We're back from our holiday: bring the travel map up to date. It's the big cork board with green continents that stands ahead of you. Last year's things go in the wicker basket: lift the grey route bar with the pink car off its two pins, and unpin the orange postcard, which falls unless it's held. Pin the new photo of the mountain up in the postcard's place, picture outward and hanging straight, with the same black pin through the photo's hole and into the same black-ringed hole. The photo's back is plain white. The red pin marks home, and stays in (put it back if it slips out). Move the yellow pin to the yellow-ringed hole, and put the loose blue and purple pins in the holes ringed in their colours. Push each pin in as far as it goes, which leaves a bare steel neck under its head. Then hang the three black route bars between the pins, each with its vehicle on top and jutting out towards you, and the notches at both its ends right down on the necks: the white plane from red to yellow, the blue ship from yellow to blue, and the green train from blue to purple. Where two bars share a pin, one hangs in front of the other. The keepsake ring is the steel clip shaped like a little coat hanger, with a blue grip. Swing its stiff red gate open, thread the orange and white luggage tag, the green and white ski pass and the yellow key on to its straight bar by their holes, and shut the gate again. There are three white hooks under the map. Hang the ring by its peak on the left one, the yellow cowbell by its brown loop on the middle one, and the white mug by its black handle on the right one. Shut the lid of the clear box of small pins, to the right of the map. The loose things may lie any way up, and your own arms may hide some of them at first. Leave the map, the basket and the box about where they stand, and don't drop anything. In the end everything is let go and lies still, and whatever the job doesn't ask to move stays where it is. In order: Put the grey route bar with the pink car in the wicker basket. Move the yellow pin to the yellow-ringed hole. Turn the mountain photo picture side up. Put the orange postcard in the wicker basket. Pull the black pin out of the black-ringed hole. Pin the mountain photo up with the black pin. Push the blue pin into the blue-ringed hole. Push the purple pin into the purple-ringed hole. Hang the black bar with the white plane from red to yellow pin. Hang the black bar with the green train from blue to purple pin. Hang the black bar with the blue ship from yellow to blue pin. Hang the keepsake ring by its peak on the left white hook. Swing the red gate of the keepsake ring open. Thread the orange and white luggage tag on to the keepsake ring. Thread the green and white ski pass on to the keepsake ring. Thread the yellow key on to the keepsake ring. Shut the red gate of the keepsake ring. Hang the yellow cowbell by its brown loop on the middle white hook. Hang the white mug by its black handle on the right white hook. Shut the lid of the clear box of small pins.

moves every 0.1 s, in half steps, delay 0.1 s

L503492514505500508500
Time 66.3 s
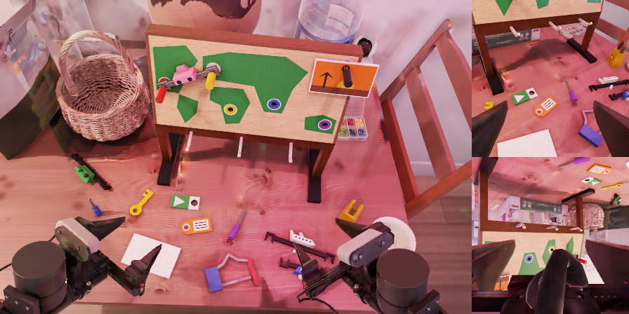C559 R538666311457547577412497453088 L465665309561543567423513562088

L507484527510498515500
L510468541519498526490
L512458549525498532490
L512454554528498535486
L512454554528498535490
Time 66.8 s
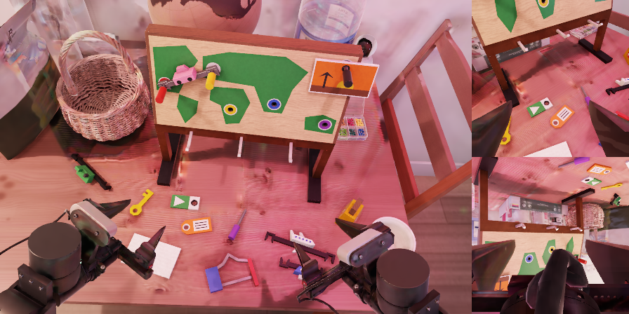C559 R538666311457547577412497453088 L467660317553545572421494562076

L512456554527498537487
L512456554527498537492
L512454557527496537489
L514454558527496537492
L513454559528498538488
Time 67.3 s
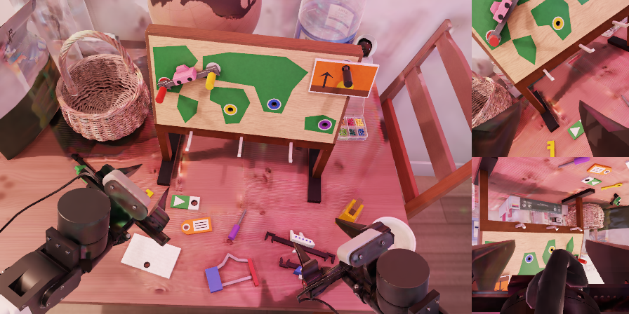C559 R538666311457547577412497453088 L470652329539544581426463556059

L515456560527498537492
L515456563527498537488
L516456566527498537491
L512470542518500525495
L511474544517500522500
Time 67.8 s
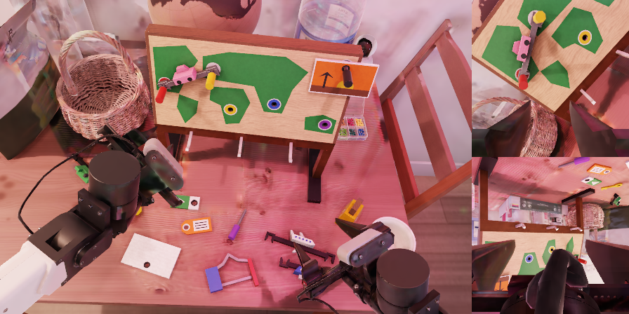C559 R538666311457547577412497453088 L473643346524537590442431544039

L514472553518498525500
L512476549516498519500
L509480543514498516500
L508482540511498513500
L508484537509500512500
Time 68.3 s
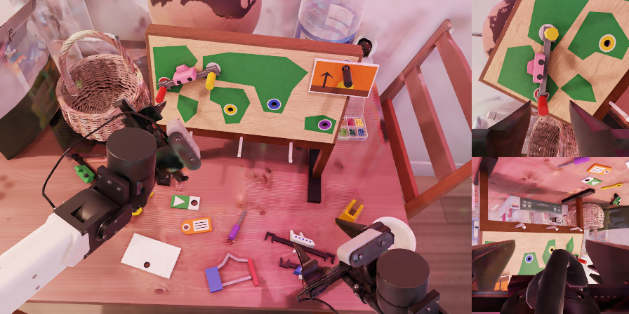C559 R538666311457547577412497453088 L475639356518530594454419535039

L506488532508500510500
L505492522506500506500
L506494518
L504494516503500502500
L504496516502500504500
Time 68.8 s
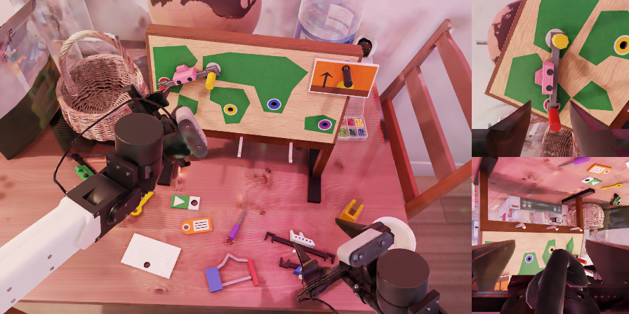C559 R538666311457547577412497453088 L476637362516527595459415532039

L506498518
L506498518503500502500
L506500518
L504498512
L503496507
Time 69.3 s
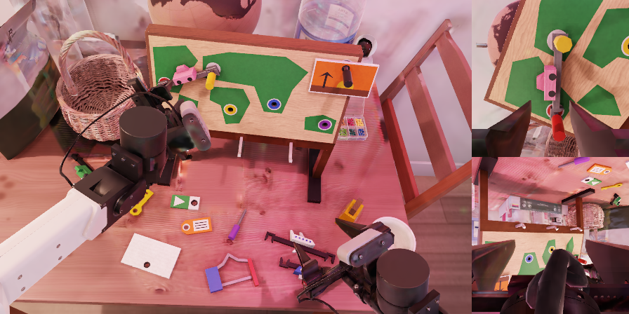C559 R538666311457547577412497453088 L477637366515526595461413530039

L502496504
L502498504
L503498502
L503500502
L503500502
L503500502
L503500502
L503500502
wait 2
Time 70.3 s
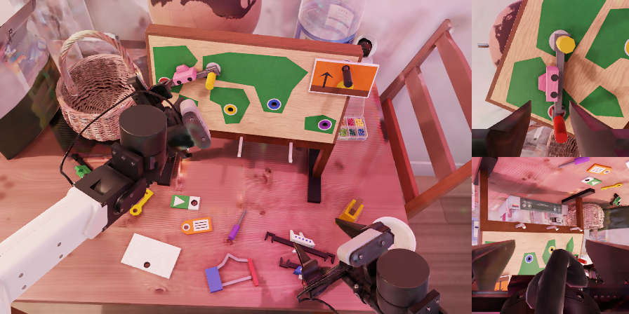C559 R538666311457547577412497453088 L477637366515526595461413530039

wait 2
L502502513501500503500
L502504524
L497506520
L500504516
L503502518
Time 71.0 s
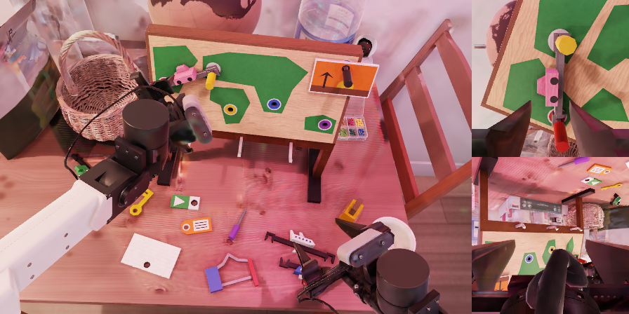C559 R538666311457547577412497453088 L477638369515526595462413530039

L503504518
L500504512
L499502509
L500502512
L502504515
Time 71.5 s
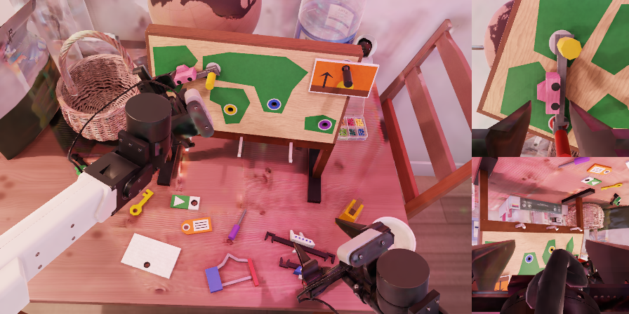C559 R538666311457547577412497453088 L478638373515526595462413530039

L502504515
L501502510
L498500503
hold
hold
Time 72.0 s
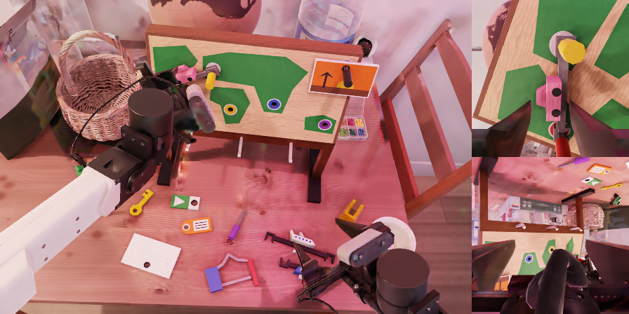C559 R538666311457547577412497453088 L478638375515526595461413530039

L499502502500500500461
L499502502500500500461
L500502500500500500476
L498500499500498500486
L498500499500498500486
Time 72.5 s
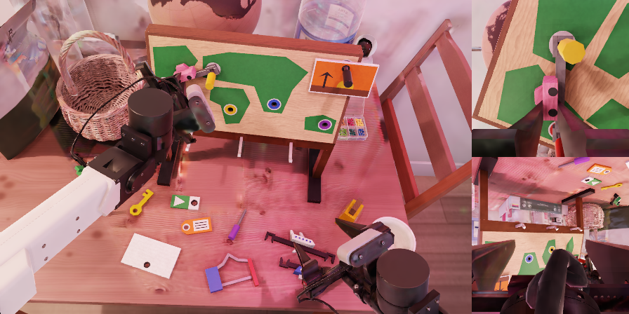C559 R538666311457547577412497453088 L478639375515526595462413530014

L497502501500498500486
L500500500
L500500500
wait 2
L490484505
L482466510
L469450512501500503490
L460438511501502505490
L448436501494506517490
L442436491488512528490
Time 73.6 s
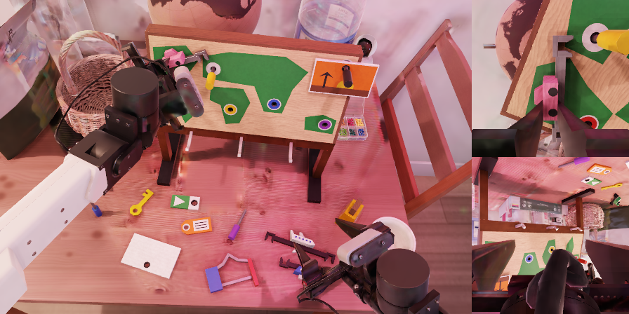C559 R538666311457547577412497453088 L472630378515528595465412532014

L445448483484514535490
L451466477483516539490
L462486474481518540490
L465494476482518541490
L470502477482518541490
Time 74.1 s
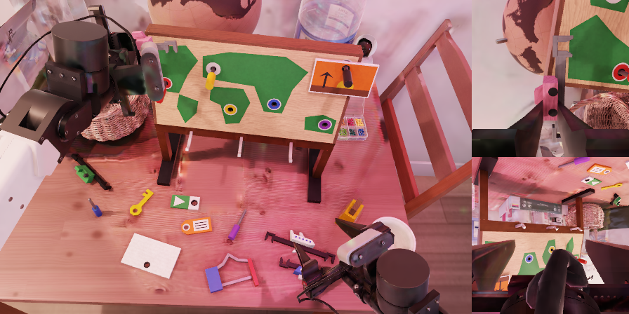C559 R538666311457547577412497453088 L459618374514543589493410544014

L471510478482518541490
L473516479482518541490
L475520480483516539490
L477526484483516539490
L476528485483516539490
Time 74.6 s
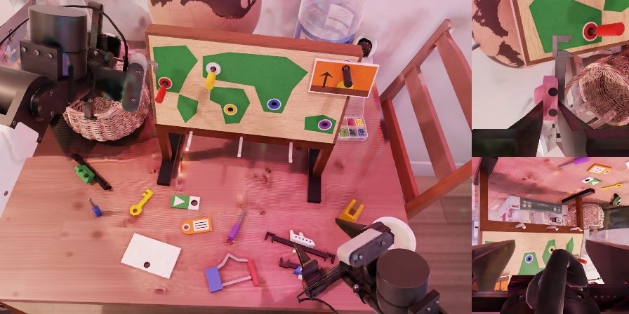C559 R538666311457547577412497453088 L453619370510556582523418553014

L474532489485516540490
L473536491485516540490
L472540497485516540490
L471544501484516542490
L470548507485518540490
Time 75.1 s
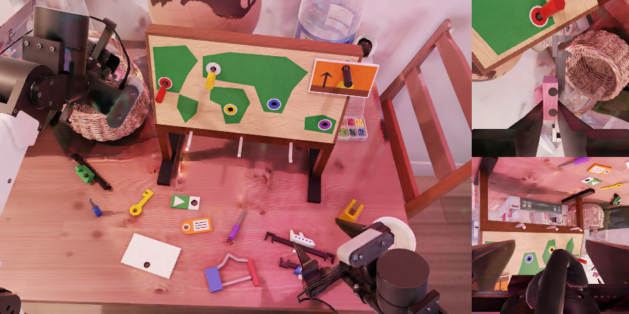C559 R538666311457547577412497453088 L447626369500568573555439557014

L469552512485518540490
L466558521485516540490
L465564528483516539490
L474544519489512526490
L475540522491510523490
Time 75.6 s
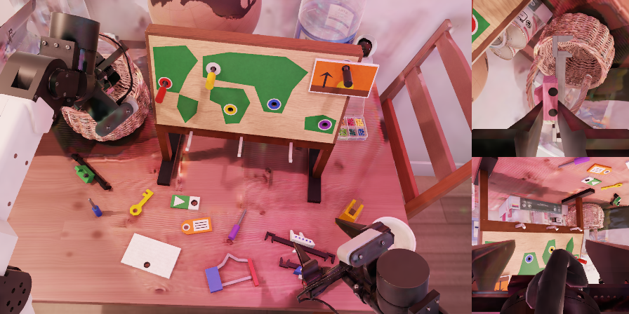C559 R538666311457547577412497453088 L440638374488575565576465555014

L473544533493512524490
L467554539491512527490
L466552540493512524490
L468550546494510522490
L467550550494510522490
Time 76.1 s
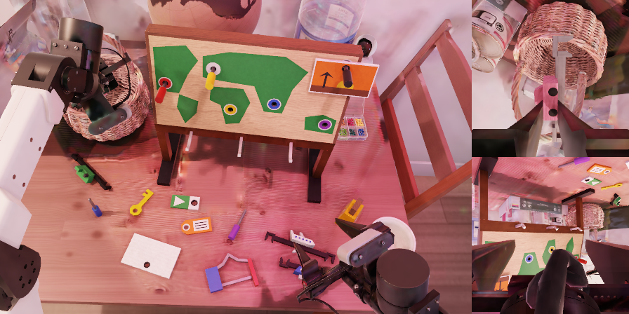C559 R538666311457547577412497453088 L434649383480576562585482549014

L477534530495508516490
L476530532496508514490
L473534544496508514490
L468546549493506515490
L471552543494506513490
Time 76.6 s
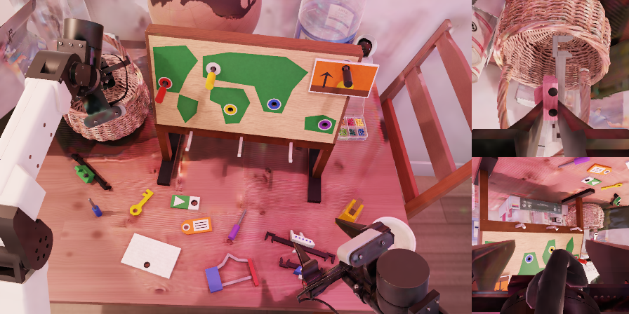C559 R538666311457547577412497453088 L428659393476575561589493545014

L477552545497506510490
L485534528499504506490
L494540522
L498550527
L497564528
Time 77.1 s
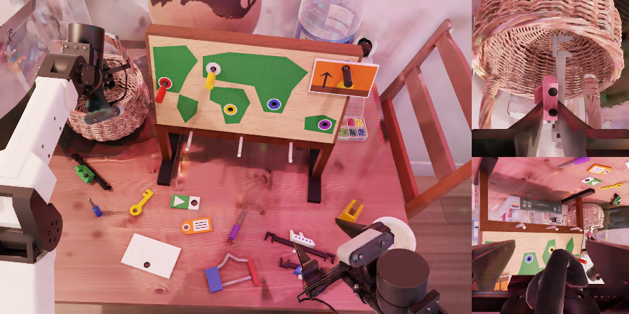C559 R538666311457547577412497453088 L425667401474575561591497542014

L494560525
L492548521
L491544518
L494526510
L495528509
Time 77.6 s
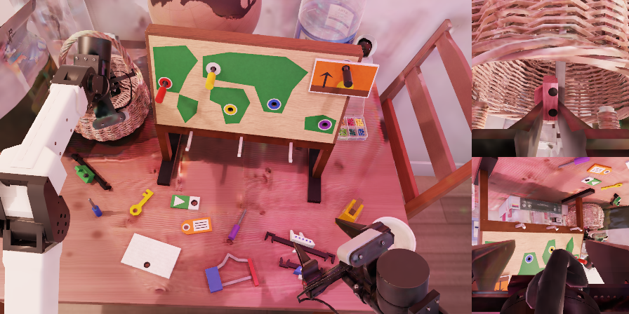C559 R538666311457547577412497453088 L424680407473575561591498542014

L495530509
L494530510
L494520506
L495514504
L495516504
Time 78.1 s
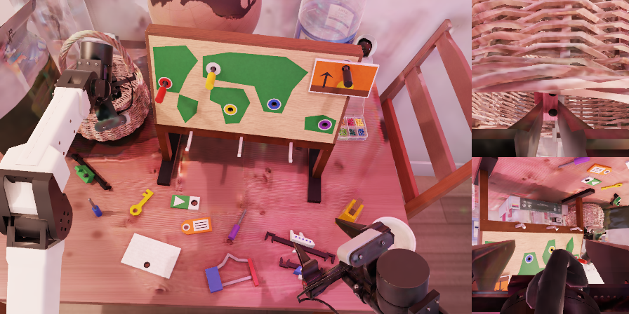C559 R538666311457547577412497453088 L423685409473575561591498542014

L494520506
L494520506
L495520504
L498516503
L496512502
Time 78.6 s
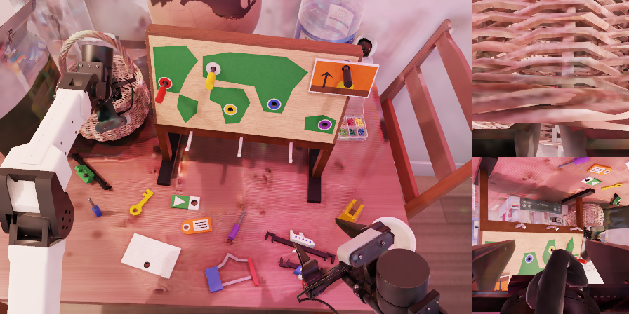C559 R538666311457547577412497453088 L423688411473575561591498542014

L497508501
L498506499
L498506496
L498506496
L498506496
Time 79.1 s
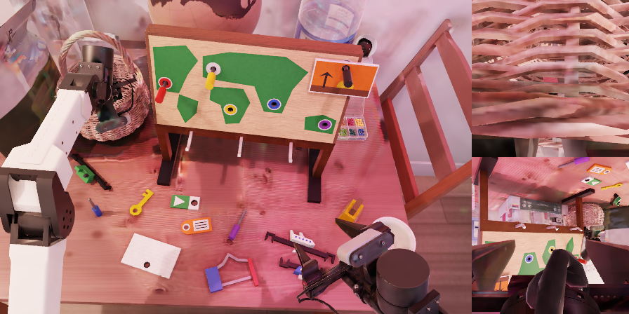C559 R538666311457547577412497453088 L423689411473575561591498542014

L498504496
L498504496
L498504496
L498504496
L498504496
L498506496
L498506496
L498504496
L497504498
L497504498
L498504496
L498504496
L498504496
L498504496
L498504496
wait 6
R486490512502506501500 L500500500500500500514
R470480526503512502500 L500500500500500500512
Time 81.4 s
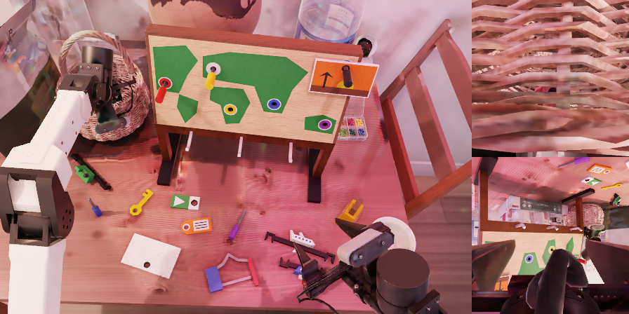C559 R538666311457547577412497453088 L422690411473575560591498542015

R461464542509520505487 L500500500500500500509
R456456546510524506487
R459460541510522506492
R459460541510524506488 L502494497
R455458543510524506489 L503484490
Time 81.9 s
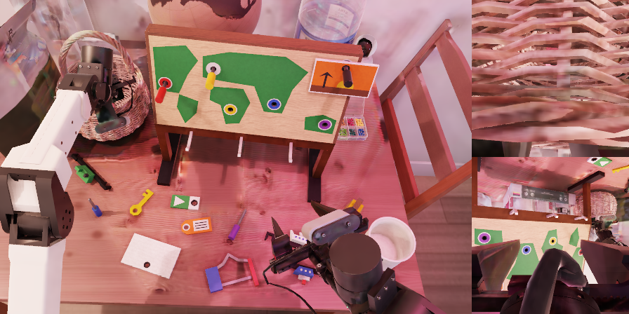C559 R527660320467543584407498464073 L422689411474575561591498542025

R457458544509524508494 L505478489
R457460544509524508489 L506476487
R455460543510526506489 L507480485
R456462541509524505494 L508480486
R459464545509524505489 L508480486
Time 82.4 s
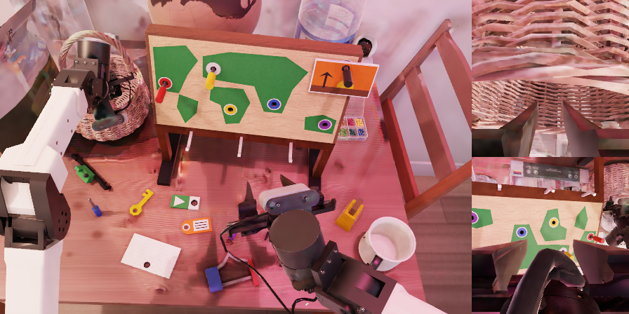C559 R514651330480536591402497480056 L423684409474575561591498542025

R458466547509524505490 L508482486
R459468545507524504494 L507480488
R459468548507522504490 L505490491
R461472549507522504490 L503498495
R461478549506522501494
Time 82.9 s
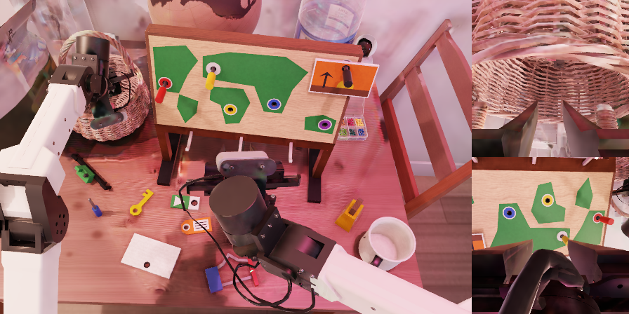C559 R503642342495530595400494497041 L424680407474575561591499541025

R464480551506520501500
R469482551506518501500
R476486547504516500500
R484494542503514499500
R490498536500512500500
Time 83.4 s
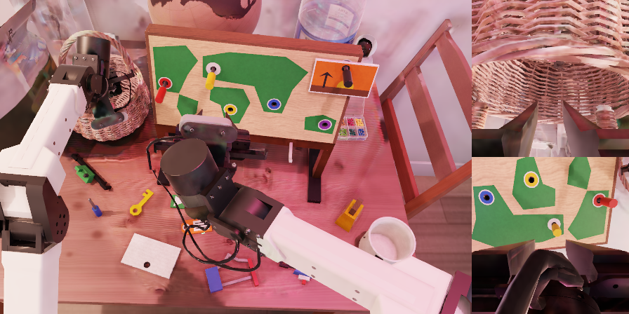C559 R494635354506524597401491509038 L424680407474575560591499542025

R493502531500510500500
R494504525501508498500
R497506517499506497500
R498506515
R500506516499504497500
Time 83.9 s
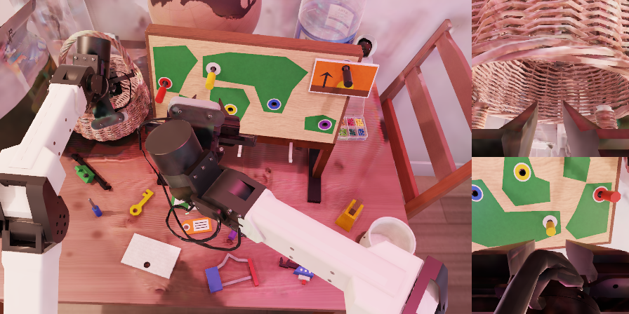C559 R491634360511523597401490513038 L424680406473575560591499542025

R500510519
R500510519499504497500
R499508518
R499506513
R499508509
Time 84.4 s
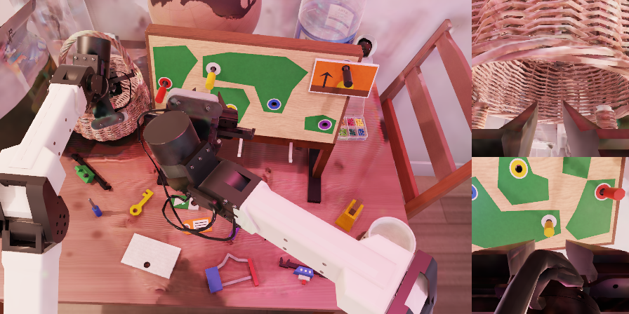C559 R491634363513523597402489515038 L424680406473575560591499542025

R500510504
R499512502
R499512502
R499512502
R499512502
R499510502
R501510503
R501506503
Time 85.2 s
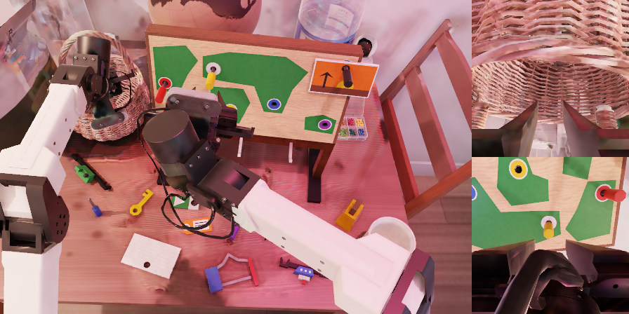C559 R491634364513523596402490515038 L424680406473575560591499542025

hold
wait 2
R502506515500502500500
R503510525
R504506521
R501502517
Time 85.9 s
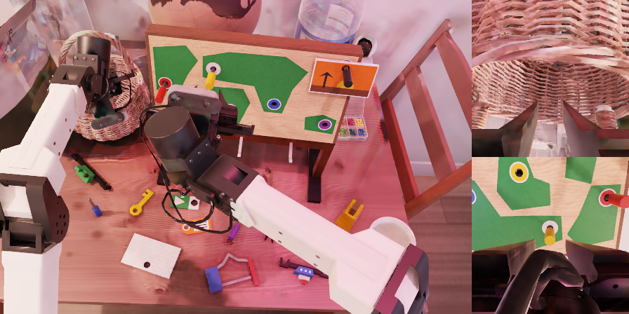C559 R492637367514524596402491517038 L424680406473575560591499542025

R500500516
R500502519
R500500512
R500500512
R499500513
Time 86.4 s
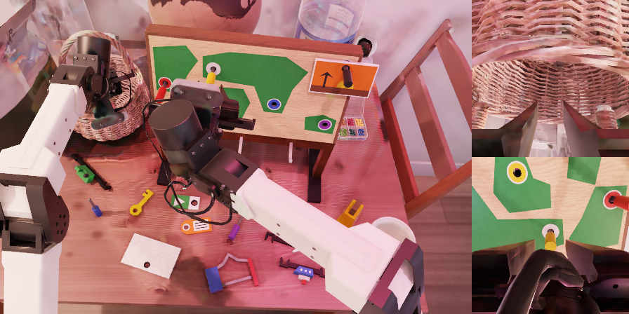C559 R492637370514524596402491517038 L424680406473575560591499542025

R501502517
R500502516
R499500509
R500500504
hold
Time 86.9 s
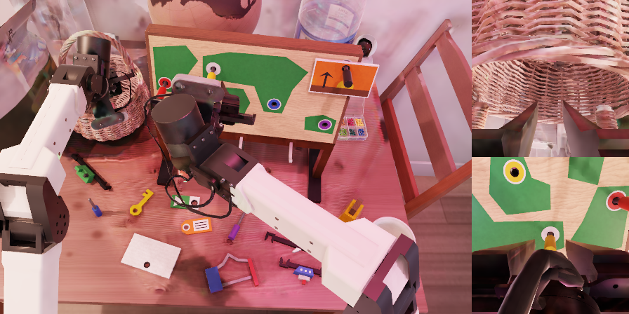C559 R492638373514524596402491517038 L424680406473575560591499542025

hold
hold
R497498501500502500462
R500498500500502500462
R501500498501502498476
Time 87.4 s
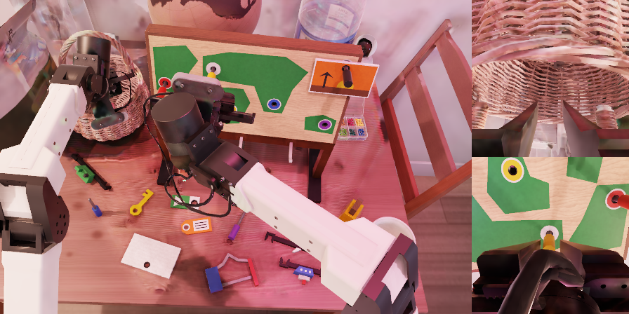C559 R492637373514523596402490517019 L424680407473575560591499542025

R501502498500500500486
R501500498500500500486
R499502497498500499486
hold
hold
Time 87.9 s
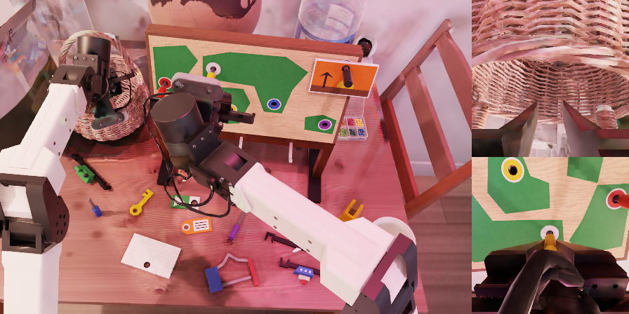C559 R492637373514523596402490517014 L424680407473575560591499542025

hold
hold
R500500500
R500500500497500501490
R500498500495500501490
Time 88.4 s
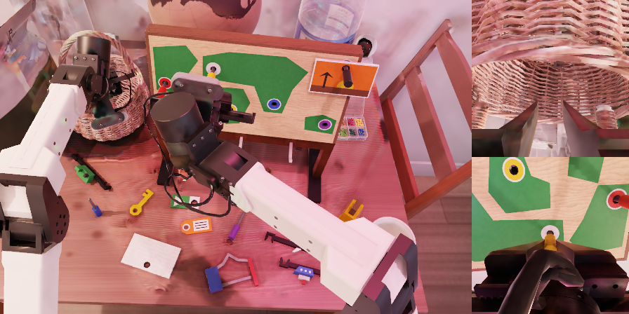C559 R492637373515523596402491517013 L424680407473575560591499542025

hold
R499500502495500501490
R501498503
R501498503496500502490
R501498503496500502490
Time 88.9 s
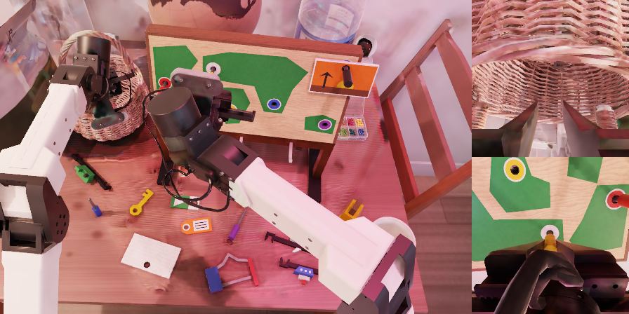C559 R492637373515528595402492517013 L424680407473575560591499542025

R501498498
R500496493
R497496489
R498494485
R499494483
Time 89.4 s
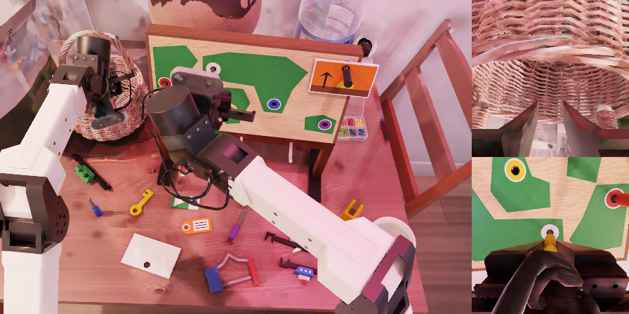C559 R492637372515529595402491518013 L424680407473575560591499542025

R499494483
R497494482
R498494485
R498494485
R497494482
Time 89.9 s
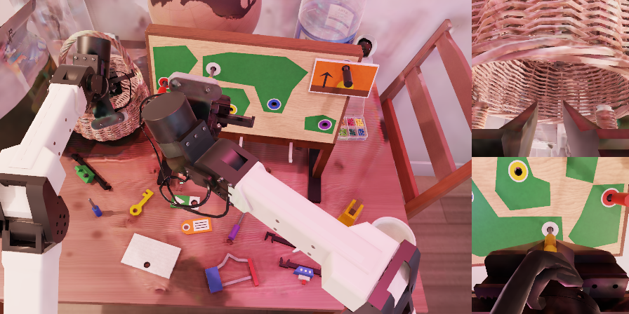C559 R492636369515529595402491518013 L424680407473575560591499542025

R497494482
R499494483
R499492486
R501488487
R502486485
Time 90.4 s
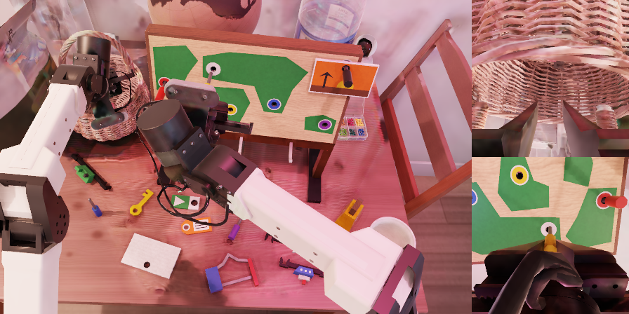C559 R491636365514530594402492517013 L424680407473575560591499542025

R503486483
R503488483
R503490490
R505490496
R505492499
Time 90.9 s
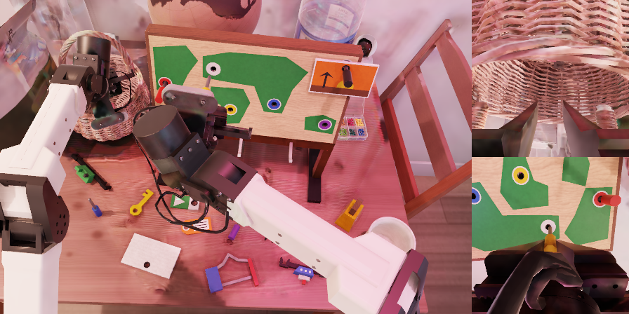C559 R490635362514530594402492517013 L424680407473575560591499542025

R505490499
R504490500
R504490500
R505490499
R505490499
R504490500
R504490500
R504490500
R504490500
R504490500
R504490500
R504490500
R504490500
R503492499
R503496499
hold
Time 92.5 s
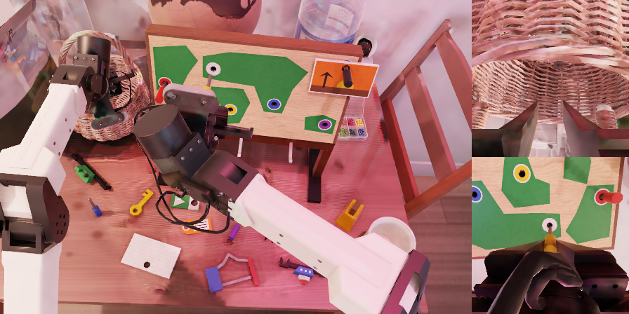C559 R491634362514529595402492517013 L424680407473575560591499542025

hold
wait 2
R505514491498500496490
R510526480498498492490
R515542467498496487490
R516550458499494483490
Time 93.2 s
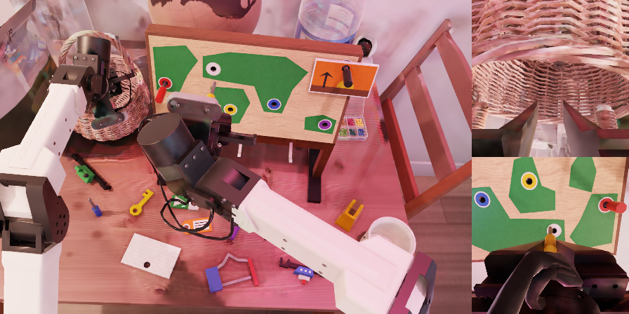C559 R493638359515530594402495517013 L424680407473575560591499542025

R513536468498496487490
R513536475500496488490
R517542475501496487490
R511536481500496488490
R509528494501496491490
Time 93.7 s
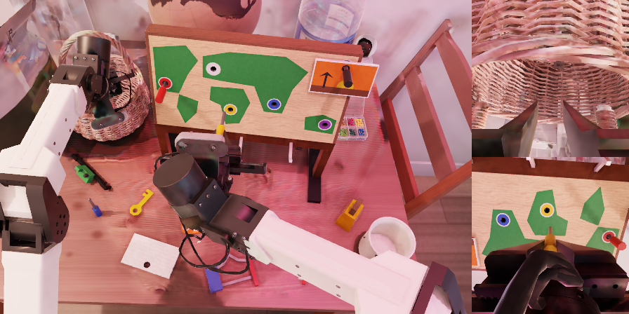C559 R498649352515530594401506514013 L424680407473575560591499542025

R510524503500498493490
R508522507500498493490
R504514512
R501508517
R499508518
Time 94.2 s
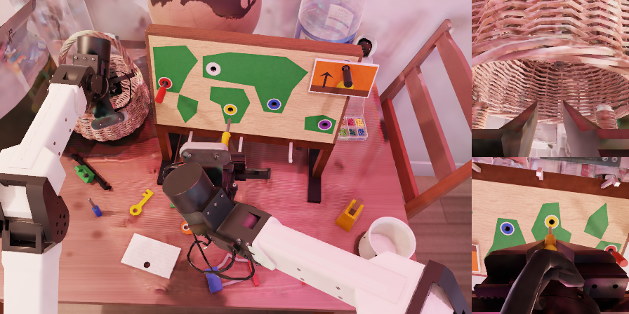C559 R500654353516528595402511513013 L424680407473575560591499542025

R495508511
R495508511
R496506514
R497508517
R495506516
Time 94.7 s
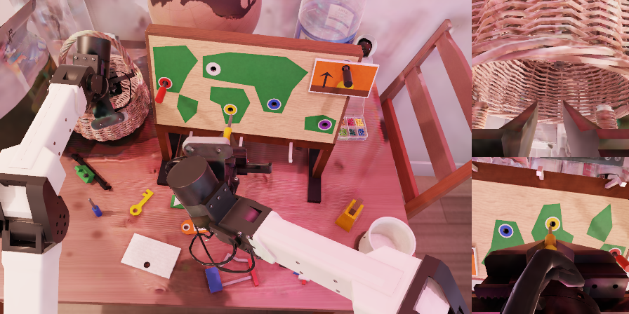C559 R501655355516528595402511513013 L424680407473575560591499542025

R494504510
R495504504
R495504501
R495504501
R495504501
R495506501
R495506501
R495504501
R495504501
R495506501
R495504501
R495504501
R495506501
R495506501
R495504501
R495506501
R495506501
R495506501
R495504501
R495504501
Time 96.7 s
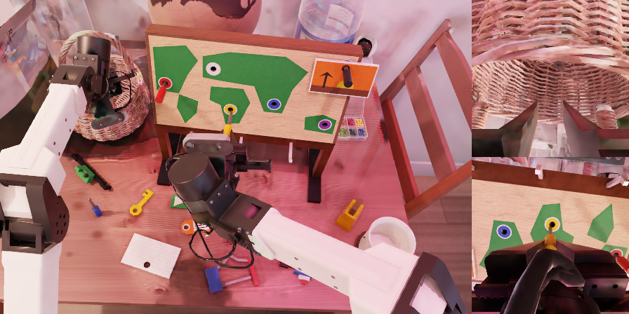C559 R501655357516528595402511513013 L424680407473575560591499542025

R497504501
R497504501
R497502501
R497504501
R497504501
R498504503
R500504507501496498490
R502506513
R501506514
R499504513
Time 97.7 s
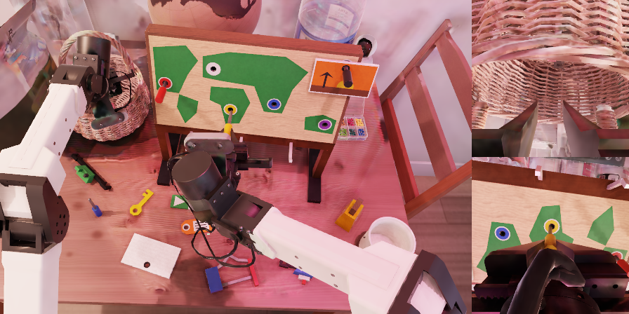C559 R501656359515528595401512512013 L424679407473575560591499542025

R497506512
R498506515
R498504515
R501504514
R502504515
